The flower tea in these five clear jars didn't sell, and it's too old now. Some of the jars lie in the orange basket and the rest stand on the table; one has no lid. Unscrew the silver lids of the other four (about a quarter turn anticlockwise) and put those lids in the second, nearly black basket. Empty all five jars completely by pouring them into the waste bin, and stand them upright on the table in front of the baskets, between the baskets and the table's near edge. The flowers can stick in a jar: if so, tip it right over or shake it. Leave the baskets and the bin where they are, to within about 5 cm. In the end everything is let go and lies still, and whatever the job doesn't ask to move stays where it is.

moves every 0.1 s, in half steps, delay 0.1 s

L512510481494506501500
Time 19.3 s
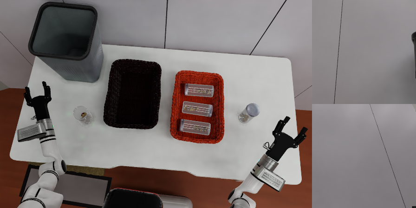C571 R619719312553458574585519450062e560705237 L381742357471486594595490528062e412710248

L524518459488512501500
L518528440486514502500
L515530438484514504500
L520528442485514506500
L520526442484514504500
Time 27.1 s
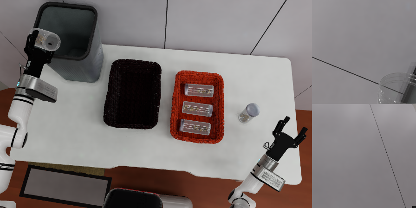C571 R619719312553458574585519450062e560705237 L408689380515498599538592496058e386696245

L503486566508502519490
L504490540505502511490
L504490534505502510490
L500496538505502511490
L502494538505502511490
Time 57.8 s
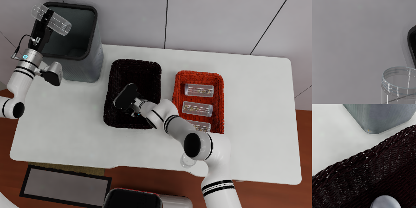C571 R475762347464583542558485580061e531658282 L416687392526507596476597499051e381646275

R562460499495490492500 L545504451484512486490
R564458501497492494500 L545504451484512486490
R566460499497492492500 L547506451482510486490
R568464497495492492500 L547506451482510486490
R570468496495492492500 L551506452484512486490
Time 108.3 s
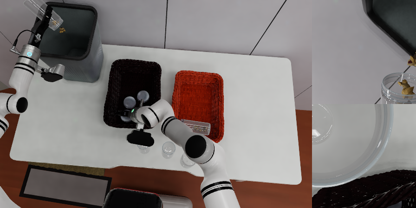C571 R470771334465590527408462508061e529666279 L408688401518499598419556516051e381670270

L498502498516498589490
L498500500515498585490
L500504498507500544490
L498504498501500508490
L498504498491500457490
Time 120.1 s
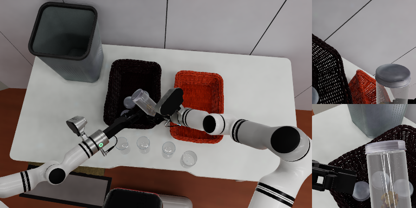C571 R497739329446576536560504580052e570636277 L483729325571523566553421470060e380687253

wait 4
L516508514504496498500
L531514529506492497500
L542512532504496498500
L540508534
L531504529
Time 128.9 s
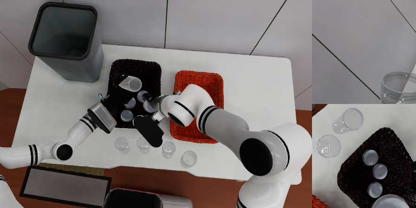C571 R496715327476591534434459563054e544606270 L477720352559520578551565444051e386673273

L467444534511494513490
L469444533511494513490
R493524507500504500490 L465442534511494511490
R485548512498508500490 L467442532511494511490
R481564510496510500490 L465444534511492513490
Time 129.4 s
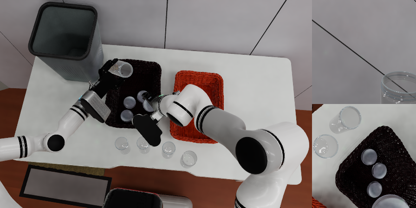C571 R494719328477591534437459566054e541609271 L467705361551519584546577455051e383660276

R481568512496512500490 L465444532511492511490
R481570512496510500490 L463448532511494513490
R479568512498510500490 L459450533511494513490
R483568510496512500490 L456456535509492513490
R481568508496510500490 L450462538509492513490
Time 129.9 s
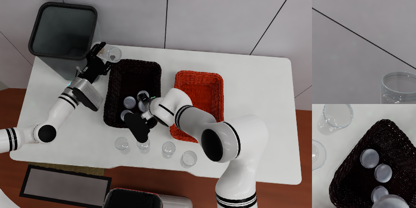C571 R489735333479591535445460573054e530620277 L458693369544516588540585465051e382650276

R483570512496512500490 L448468536511492511490
R483570510496512500490 L444476536511492511490
R487572507496510500490 L442484537509492511490
R489574507496510500490 L436488537509490511490
R495574507496512500490 L438492537509490509490
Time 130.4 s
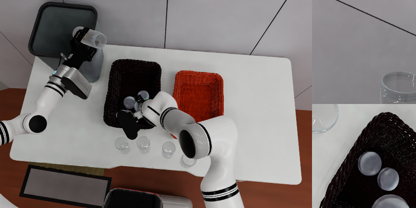C571 R484752338482592536453460579054e523636280 L444687379536511593533591476051e381646275

R496574504496510500490 L437498535507492509490
R504572502496510502490 L439502535507492509490
R510570501498510502490 L437502535507490509490
R508556501 L441504533507492507490
R500544498 L441506533507492507490e496528496
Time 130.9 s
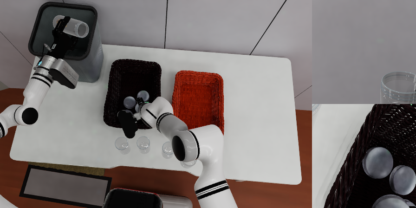C571 R485767340484592536461460583054e521652280 L429686388528507596527595485051e380649274

R500526498498500500514 L439510533507492509490
R501514494498500500509 L439514533507492509490
R502506496498500500507 L439512533507492509490
R502506498 L441510533507492509490
R502504498 L447510530507492507490
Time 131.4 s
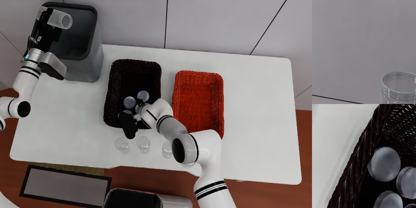C571 R485770341483592536461461583061e521656280 L415686396522502598521598493051e381654274

R502504496 L453512527505494508490
R502484496 L475508515509498543490
R504464496 L496502504515498579490
R500442500 L504498500517500585490
R496434502500502500500 L502496500517500585490
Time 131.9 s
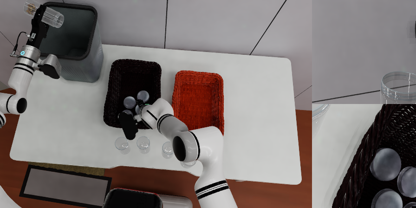C571 R485765338484592534461462584061e522649280 L407688400518500598471596505051e383657277

R498430502 L500496502517500585490
R506430497500504502500 L500494502517500583490
R519436494 L498494502517500585490
R532442497 L498494500515500585490
R546452493 L498492500517500587490
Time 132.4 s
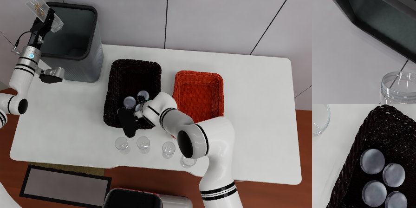C571 R489750336484593534463462585061e525633280 L407689400518500598410540516051e385655278

R552458494 L500492502517500585490e500500500
R558466494502498500500 L498496502509500545490e498504496
R558468494 L498504498501500506490
R561472491 L498508498491500457490
R557474492 L498506498483500417490
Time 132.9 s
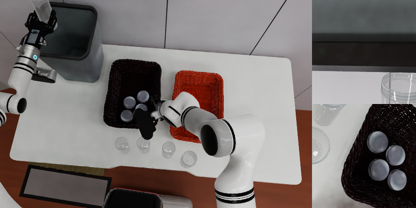C571 R503741333483592534462462584061e534622279 L407687401518499598404519518051e385655278

R536484496 L498508498488500447490
R530486499502500500500 L498508498491500457490
R532486497 L498504498488500443490
R534488496 L500506498488500449490
R526490497 L498506498492500461490
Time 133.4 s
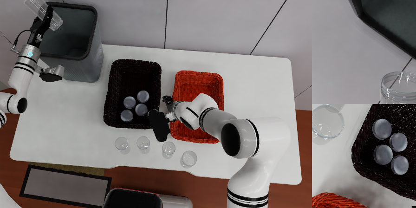C571 R512738331484592535462461584061e542617277 L407687401518500598428568514051e384656277

R522492498 L498504498492500463490
R518492500502498500500 L498506498492500465490
R516494500 L500504498495500468490
R514496498 L498506498493500469490
R514494498 L500506498493500469490
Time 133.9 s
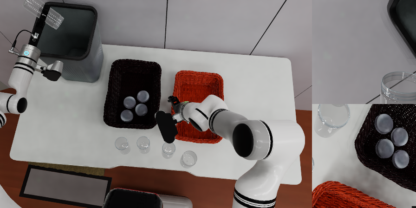C571 R517736330483592535461461583061e546615276 L407687401518499598454588509051e383657277

R514494498 L498504498495500470490
R510496501 L498504498496500480490
R504500502 L498506498
L500504500
hold
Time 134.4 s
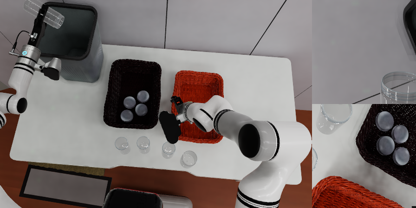C571 R519736330483592536461461583061e547614275 L407688401518499598467594507051e382657276

hold
L503504474495502492490
L510506445488504485490
L507502433486504483490
L503498431488504483490
L505500431488504483490
L505504431488504483490
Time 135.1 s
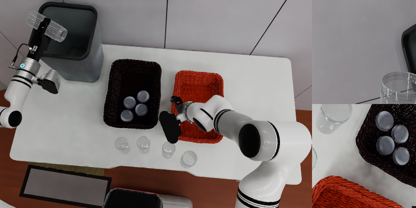C571 R519736330483592536461461583061e548614275 L412690384524508597482598497051e375650267

L507504431488504483490
L509508431486504483490
L509508433486504481490
L509510433486506481490
L511518434486506481490
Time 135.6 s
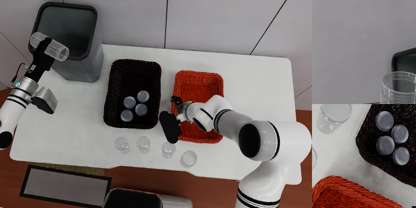C571 R519736330483592536461461583061e548614275 L415692367531515594501599484051e370643257

L511524436484504482490
L515530438484506480490
L516536442484506480490
L514546444484506480490
L516546448484506480490
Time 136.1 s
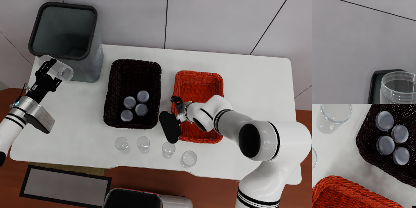C571 R519736330483592536461461583061e548614275 L420700351540521589519593469051e368641251

L519550450484504480490
L521550453483504478490
L525552453482504478490
L521552455482504480490
L524552457483504478490
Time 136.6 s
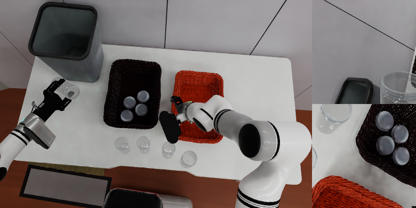C571 R519736330483592536461461583061e548614275 L426713339548527584536581453051e367646248

L524554459484504480490e497538492
L526554459482504480490
L524556459482504480490
L524556461483504478490
L526554461483502478490
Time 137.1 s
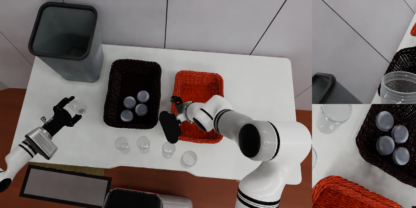C571 R519736330483592536461461583061e548614275 L431727329556530577549564440051e367655248

L528554461484504480490
L528554461482504480490
L528552463482504480490
L532550464483504478490
L532552464483504478490
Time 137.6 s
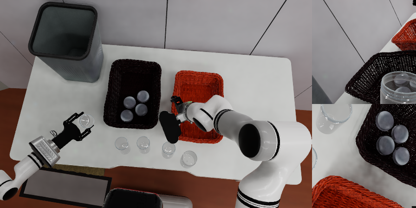C571 R519736330483592536461461583061e548614275 L437742319563531571558542430051e369666249

L534552462483504478490
L536550462483504476490
L538548462483504476490
L526526479491504487490
L526520481491504487490
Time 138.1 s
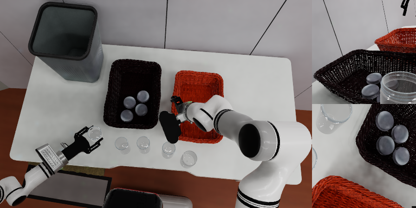C571 R519736330483592536461461583061e548614275 L444753310570529565562521424051e374678250

L526524477488504483490
L527528473488504485490
L519512486495502490490
L517510488495502492490
L515514488495502492490
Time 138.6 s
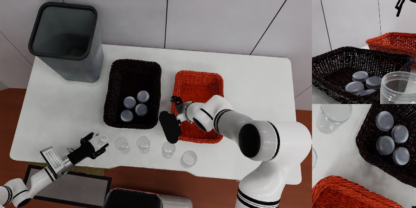C571 R519736330483592536461461583061e548614275 L449759306575526561562506422051e378684251

L515516488495502492490
L513512489495502492490
L509506491
L506508495
L502512498
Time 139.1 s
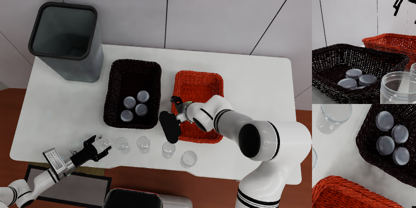C571 R519736330483592536461461583061e548614275 L450762304576525560562501421051e381688251

L504514496
L504510496
L504504496500502500514
L502502498500500500512
L502502498500500500510
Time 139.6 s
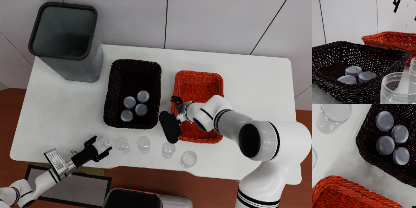C571 R519736330483592536461461583061e548614275 L451764304576525560561501421058e382690250

hold
hold
hold
L487492487
L471486477
L456480467
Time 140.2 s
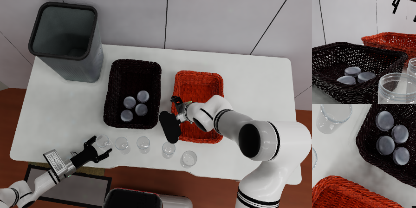C571 R519736330483592536461461583061e548614275 L449763302576525560561501421060e381689250

L452478465
L465486478
L472488481
L474484479
L469486477
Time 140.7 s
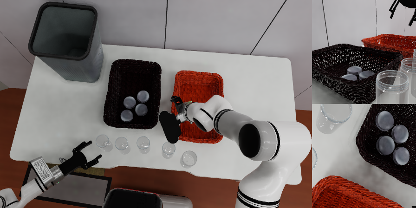C571 R519736330483592536461461583061e548614275 L440758295576525560561501421060e376685246

L476490482
L480492486
L485494490
L485494490
L487496489
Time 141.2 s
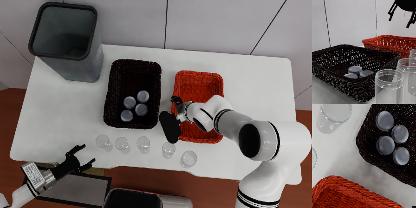C571 R519736330483592536461461583061e548614275 L436756292576525560561501421060e374682244

L485496490
L487494489
L489496493
L496498496
hold
